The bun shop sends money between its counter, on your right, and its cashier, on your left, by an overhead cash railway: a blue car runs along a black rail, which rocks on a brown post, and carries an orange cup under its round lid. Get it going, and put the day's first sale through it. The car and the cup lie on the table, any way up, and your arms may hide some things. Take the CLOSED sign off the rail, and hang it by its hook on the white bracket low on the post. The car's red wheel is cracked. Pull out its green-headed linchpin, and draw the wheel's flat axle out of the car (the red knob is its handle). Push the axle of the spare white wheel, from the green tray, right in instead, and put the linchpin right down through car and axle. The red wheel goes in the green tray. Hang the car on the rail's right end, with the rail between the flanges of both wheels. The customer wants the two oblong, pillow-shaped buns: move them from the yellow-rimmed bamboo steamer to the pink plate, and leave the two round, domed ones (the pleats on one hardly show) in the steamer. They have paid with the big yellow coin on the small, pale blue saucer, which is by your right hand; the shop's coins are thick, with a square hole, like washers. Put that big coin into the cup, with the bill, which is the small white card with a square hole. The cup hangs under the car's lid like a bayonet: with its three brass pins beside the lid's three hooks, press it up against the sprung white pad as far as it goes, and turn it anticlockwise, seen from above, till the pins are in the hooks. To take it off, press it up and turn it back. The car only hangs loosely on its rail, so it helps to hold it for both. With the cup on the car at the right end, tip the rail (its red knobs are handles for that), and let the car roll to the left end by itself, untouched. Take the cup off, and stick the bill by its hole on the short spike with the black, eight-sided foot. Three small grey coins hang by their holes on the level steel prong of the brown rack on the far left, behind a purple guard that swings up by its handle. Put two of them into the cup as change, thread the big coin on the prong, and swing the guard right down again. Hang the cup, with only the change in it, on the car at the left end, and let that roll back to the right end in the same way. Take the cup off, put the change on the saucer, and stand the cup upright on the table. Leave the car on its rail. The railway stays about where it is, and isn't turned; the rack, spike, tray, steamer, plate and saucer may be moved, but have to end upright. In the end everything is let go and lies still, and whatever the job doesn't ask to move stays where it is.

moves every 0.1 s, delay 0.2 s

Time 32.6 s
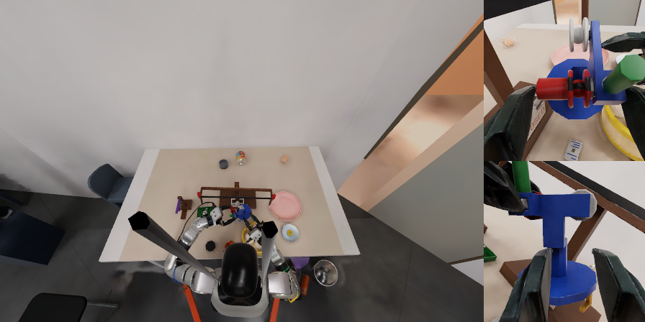C551 R508725344439477575573447543032e558747270 L493720346589513543542511410062e427726288

R502497506507504496500 L507495501503496493490
R502498506507504496500 L507495501503496493490
R502498506507504496500 L507495501503496493490
R502498504506502497500 L505498500502497496490
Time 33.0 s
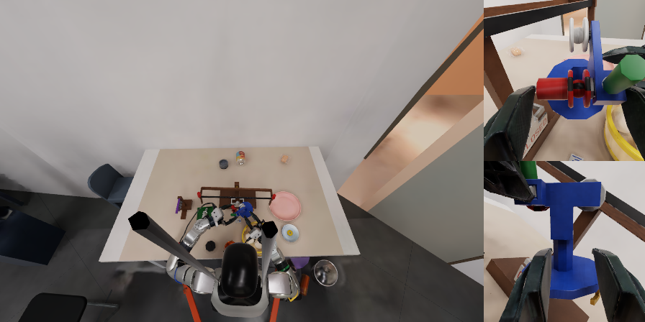C551 R509725346441475576572441537032e558747271 L495718347588505548547509412062e429728288

R501498502504501498500 L504501499
L503503498
R499498500 L502503498
R499498500 L502503498
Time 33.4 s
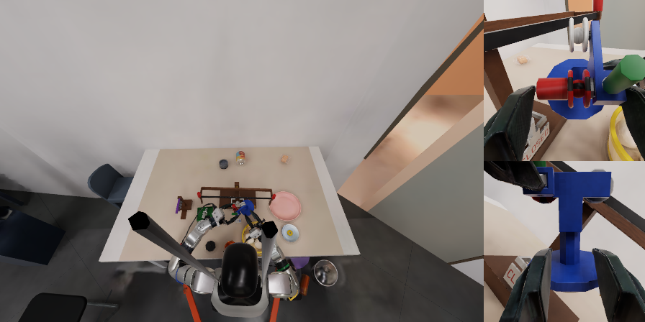C551 R509725347441473576571438533032e558747272 L496717348586501550550509414062e430730288

R499498500 L502503498
L502502498
L501501498
hold
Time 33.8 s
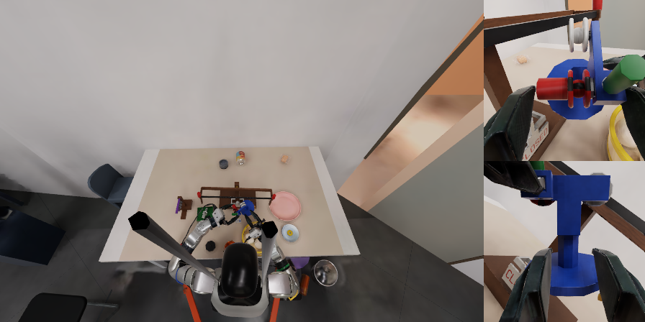C551 R509725347441473576571437532032e558747272 L496718347586501550550509414062e430730288

hold
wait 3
R495500506498500501500
R492501512
R491503514497501500500
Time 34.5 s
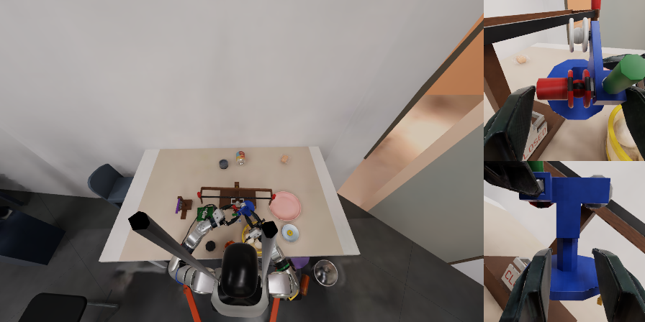C551 R509724347441472576571437532032e557747273 L496718347586501550550509414062e430731287

R493507513496501499500
R494504510497501499500
R495503509
R495502508
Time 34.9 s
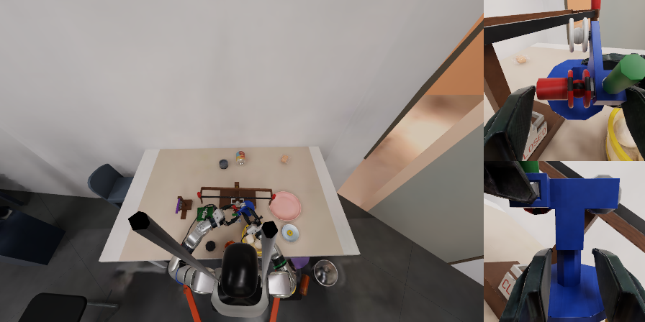C551 R506723352442473577572439533032e555747277 L496718347586501550550509414062e430731287

R495502508
R495502508
R497502506
R499503504499500500467
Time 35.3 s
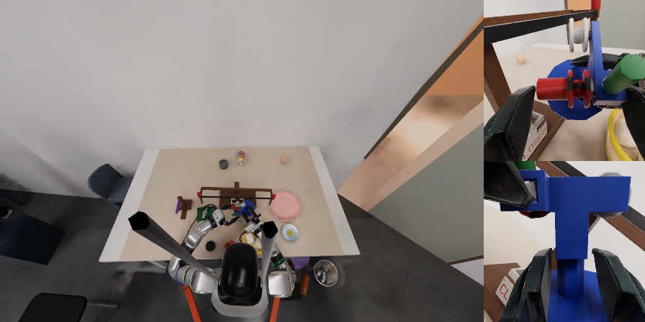C551 R504723354442473577572439533032e554747279 L496718347586501550550509414062e430731287

R500503502499500500467
R500501501499501500481
R501501501499501500481
R501501501499501500481
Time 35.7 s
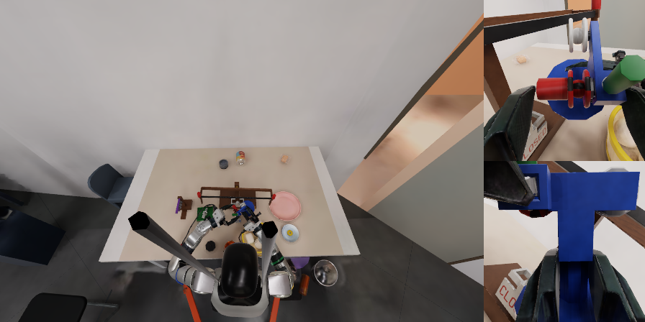C551 R503723355442474577572439533020e553747280 L496718347586501550550509414062e430731287

hold
hold
R501502501
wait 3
L500500501500500500514
L500500501500500500512
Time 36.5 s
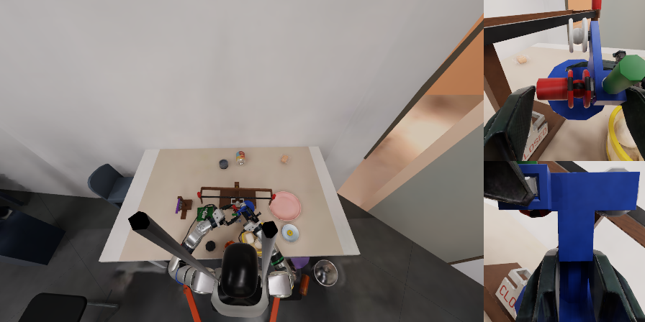C551 R503723355442474577572439533020e553747280 L496718347586501550550509414062e430731287

L500500501500500500510
R498494497503498500490 L500502501
R498494497503498500490 L500502501
R498495498
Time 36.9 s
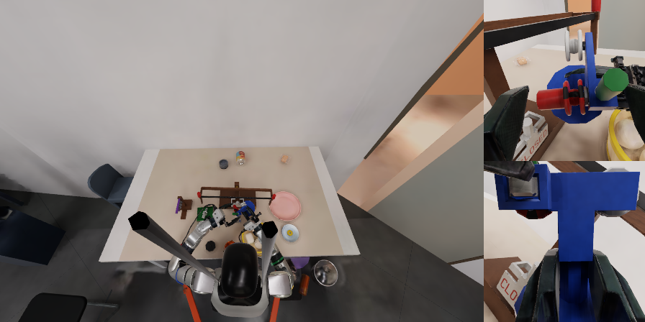C551 R504725356443476579572439534020e553747280 L496717347586500550550510414073e430731287

R499496499
R499498500
hold
hold
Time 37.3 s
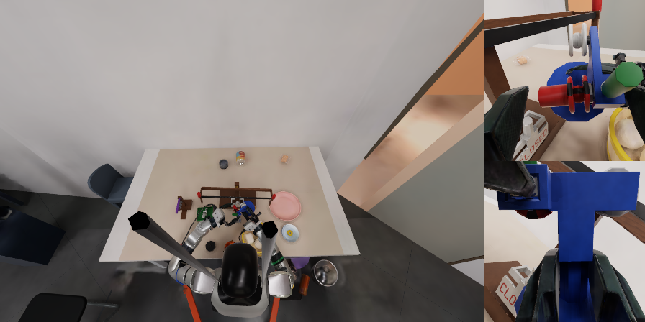C551 R504724355442475577572439534020e553747280 L496717347586501550550509414073e430731287

hold
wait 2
R502504502501502495490 L487501492
R503507504502503490490 L475501485
R504509505502504487490 L469498482501500501500
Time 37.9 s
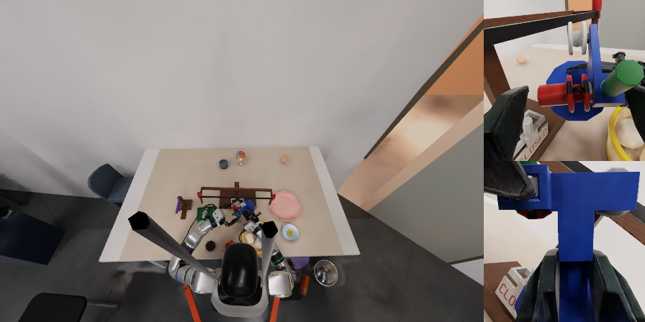C551 R504724355442475577571438533020e554747280 L495718347586502550550509414073e429730285

R503507504501503491490 L482492488
R503509505501504489490 L492492495502502506493
R504510506503505485490 L498497498501503513493
R506514508504506480490 L499502499499504519489
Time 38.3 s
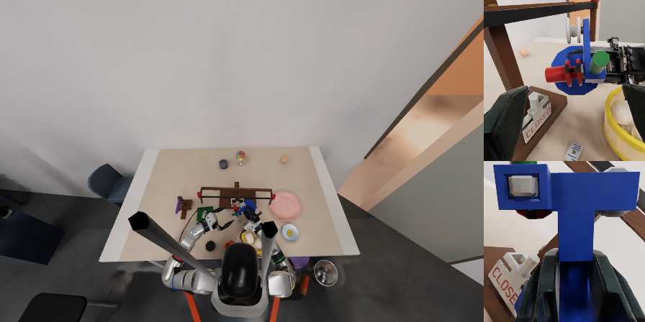C551 R505726356442480579564428529020e556746281 L488718343586504550550511414071e425726280

R507514508504506479490 L500504499499503520493
R505510506502505486490 L500504500498502513500
R505506506502505487490 L500506500497502513492
R505503506503506484490 L500506501497502515492
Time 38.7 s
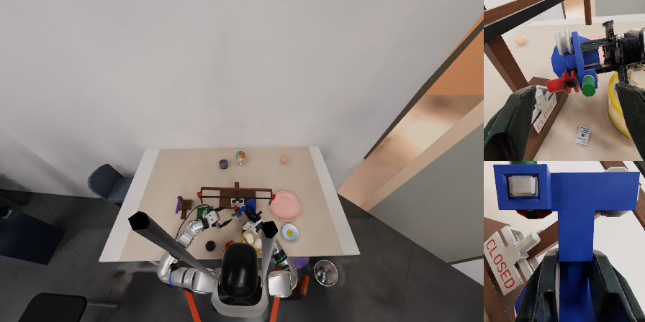C551 R507731359443490581547415523020e558744283 L488718343585523547542523412061e423719284

R505500507504507480490 L499507502498502520489
R506498507504507479490 L499509502497502521492
R505498505503505487490 L498511502497502522489
R505499503502504494490 L497512503497502522492
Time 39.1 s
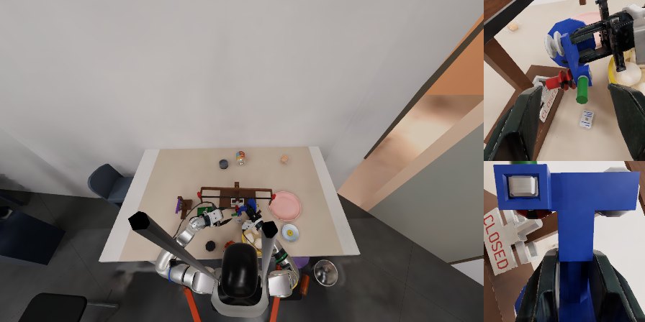C551 R507731360446499584529406518020e559743284 L489719343581540543533530410048e423712289

R503500502501503499490 L496513503497501522489
R503499502 L496513504497501522493
R503499502 L495514504496500522490
R503499502 L496512504497501522492
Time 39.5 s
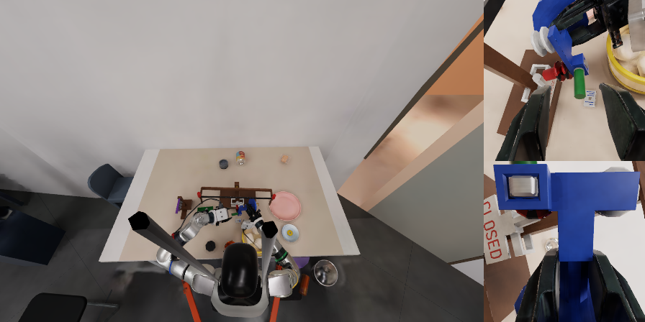C551 R508731361447501585525404516020e559742285 L489720343570559540519538409035e425705296

R503499501 L494511504497499515495
R502499501 L495507503498498507500
L495505503499498502500
L497500503
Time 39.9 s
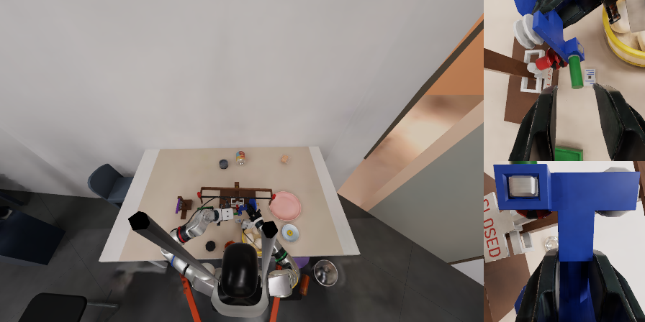C551 R508731361448500585525404516020e559743285 L489723344558573536510538408028e428701301

L498499503
L498499503
L498499503
L499499502
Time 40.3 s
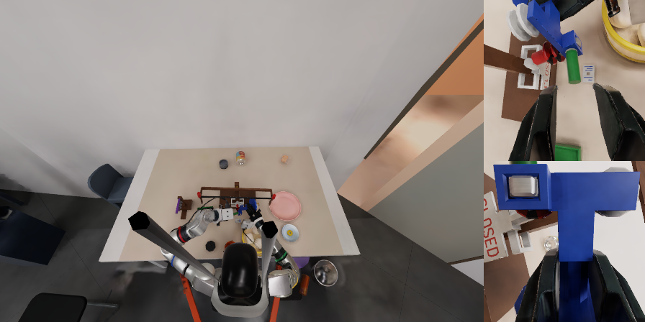C551 R508731361448500586525404515020e559743285 L489724344558573537510538408028e428701301

hold
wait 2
L503506503501498499500
L506511506
L508512506502498500500
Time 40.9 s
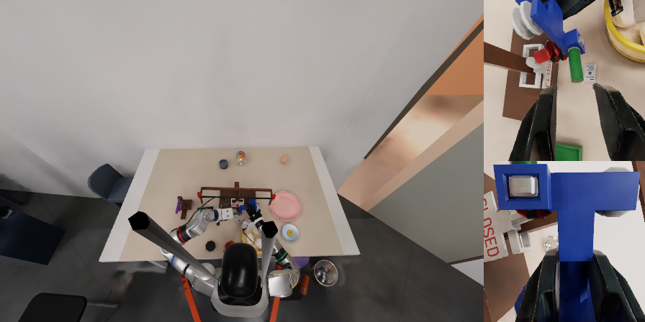C551 R508731361449500586525404515020e559743285 L489724345557573538511539408028e429702301

L507511505
L505510504
L505509503
L506507503
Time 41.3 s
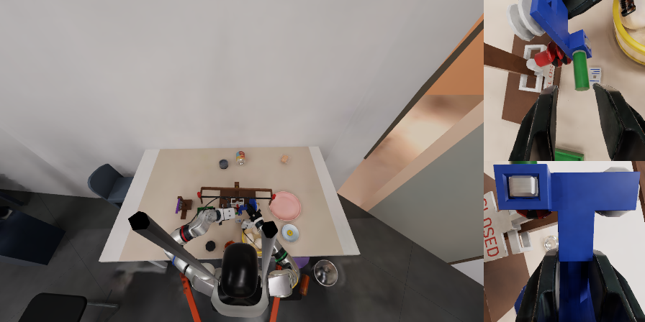C551 R508731361449500586525404515020e559743285 L491728347557572540513540409028e430704303

L505507503
L505507503
L503505502
L502503501500499500472
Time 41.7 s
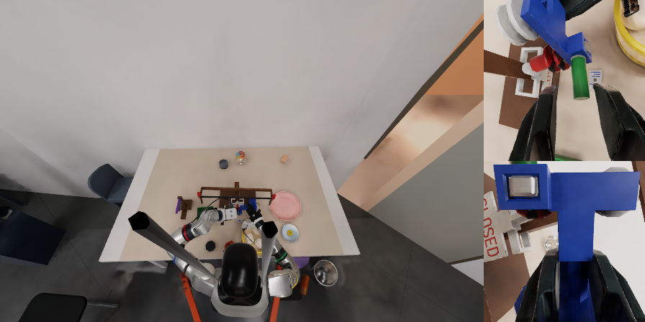C551 R508731361449500586525404515020e559743285 L493730348557572540513540409028e431705304

L501502500500500500472
L501501499500500500485
L501501499500500500489
L501501499500500500489
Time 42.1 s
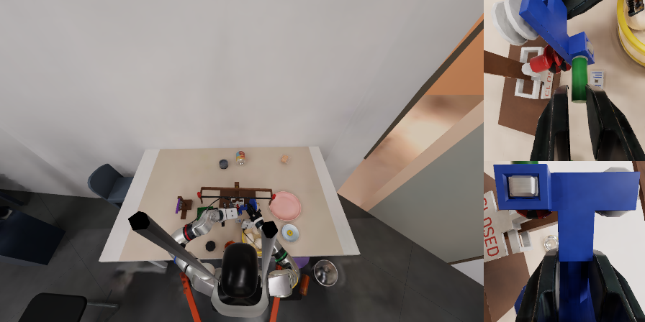C551 R509731361449500586525404515020e559743285 L493731348557572540514540409012e432706305

L501501500500500500489
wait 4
L495498498
L490497496
L486496495
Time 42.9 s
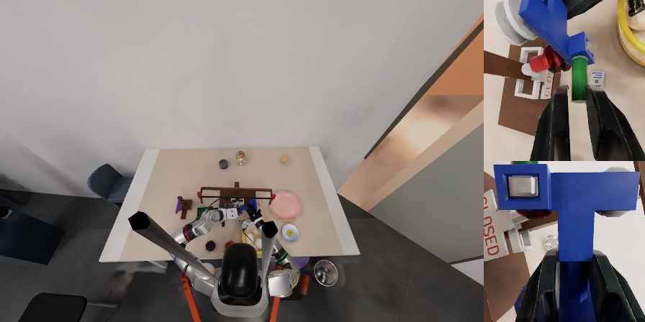C551 R509731361449501586525404515020e559743285 L493731348557572541514541410012e431706304

L486495495
L483493495
L482492493
L484503495498498495490
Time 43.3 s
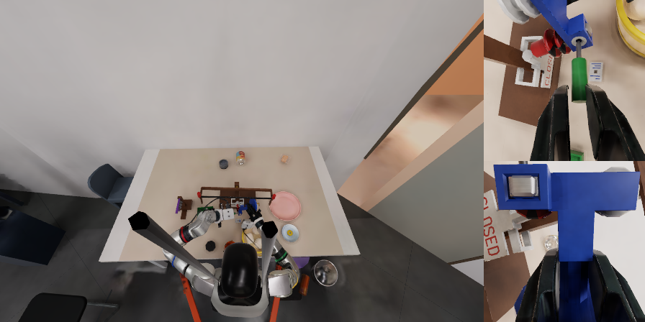C551 R509731361449500586525404515020e559743285 L487730347555573541515540410012e428705300

L487515498495495490490
L490526501493492486490
L490527506494490485490
L491529506494490484490
